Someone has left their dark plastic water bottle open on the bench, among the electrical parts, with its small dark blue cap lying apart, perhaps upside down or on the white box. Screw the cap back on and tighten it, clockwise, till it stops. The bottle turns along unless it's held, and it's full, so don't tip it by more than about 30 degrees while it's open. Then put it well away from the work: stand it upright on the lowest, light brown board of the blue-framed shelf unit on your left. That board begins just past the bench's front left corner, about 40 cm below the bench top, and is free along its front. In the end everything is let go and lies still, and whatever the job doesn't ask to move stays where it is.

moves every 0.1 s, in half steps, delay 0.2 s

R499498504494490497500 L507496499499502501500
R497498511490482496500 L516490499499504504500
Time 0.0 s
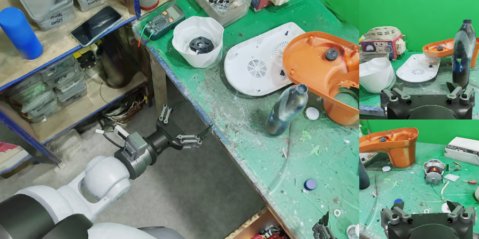C570 R597723268542560568585500447090e564682129 L514719337571529564567499426090e397694225

R498492524480462488491e610420518 L537472498497510506500e484512563
R494492531472444483491e648380534 L551464495496514507500e486520586
R502488534468434478487 L561454494497518508500
R498490535465430478492 L564452494496518510500
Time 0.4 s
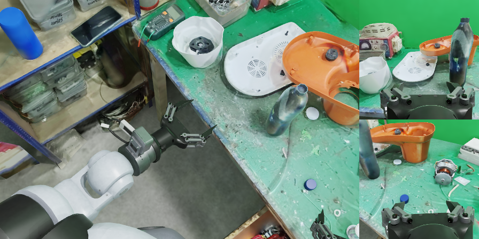C570 R595722272530566569594491467085e577673132 L519718337573534560564499423090e397697232

R507490533462428476488e623320606 L565448495497516508500
R503494531455418474492e608314630 L565448495497516508500e477484699
R515498527447404468488e599294658 L567450494496518510500e445422784
R531500520438392460492e589292682 L562460492498522518500e473392787
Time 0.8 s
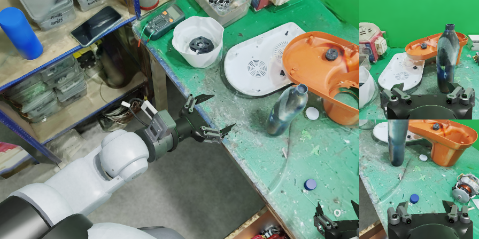C570 R590720280510574566598480506071e600651145 L531710336576542550555499416090e400701253

R547506516431382450492e574286710 L565458492498522516500e517392738
R568512509427378443500e553284734 L561456499500518514500
R588522504427382440500e523300743 L557462501498516513500
R596526507436396443500e489340735 L557460501498516510500e557410618
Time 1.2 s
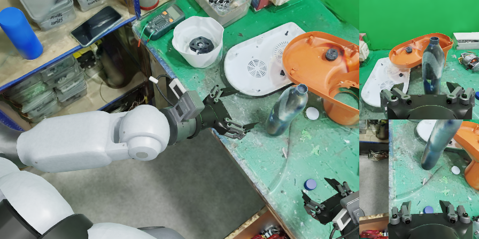C570 R580722290487584553580477555060e611636168 L544702334578551537543499410090e397684301

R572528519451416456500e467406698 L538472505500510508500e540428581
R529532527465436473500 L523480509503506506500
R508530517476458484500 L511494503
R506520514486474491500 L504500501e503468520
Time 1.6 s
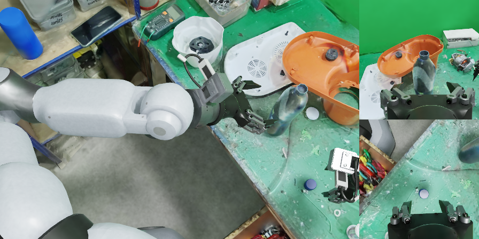C570 R590727294495599509518492598059e611611208 L553695333577557529535500406090e407670321

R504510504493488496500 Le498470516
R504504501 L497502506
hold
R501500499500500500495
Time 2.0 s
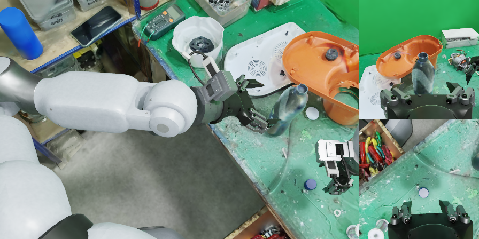C570 R590730296500600500500500600059e607610221 L554695333577557528534500406090e408666325

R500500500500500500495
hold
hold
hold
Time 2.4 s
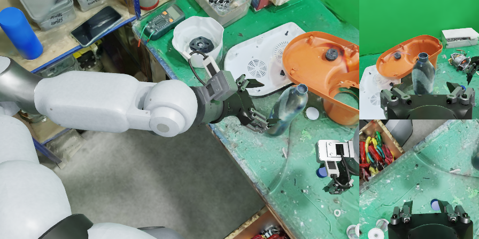C570 R591730296500600500500500600055e607610221 L554695333577557528534501406090e408666325

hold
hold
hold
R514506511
